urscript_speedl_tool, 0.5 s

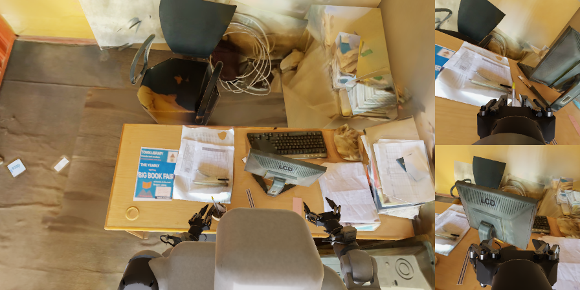R 373 1203 264, -19 59 79, 98 3 21, 89. L -32 1345 270, 41 42 81, 86 -48 -19, 28. Camera 1465, 0 93 38, 100 0 0

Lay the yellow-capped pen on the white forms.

speedl(in_tool([0.000, 0.000, 0.000, 0.00, 0.00, 0.00]), a=5) # right
rq_move(0) # right
speedl(in_tool([0.003, 0.001, 0.041, 0.00, 0.00, -0.01]), a=5) # left
rq_move(181) # left
